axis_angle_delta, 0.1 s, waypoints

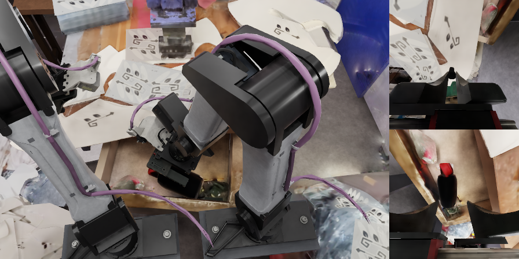R 185 6 -28, 21 32 -93, 87 -49 3, 79. L 323 293 76, -1 -22 -98, -100 -4 2, 19. Camera -116 3 699, 48 -5 -87, -10 -99 0

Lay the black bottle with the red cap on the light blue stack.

right position: -1.7 -1.1 -1.2; rotation: -0.49 0.86 -0.17 3.6; gripper: 7.9
left position: 0.2 0.2 0.2; rotation: 0.66 -0.75 0.01 0.9; gripper: 0.0
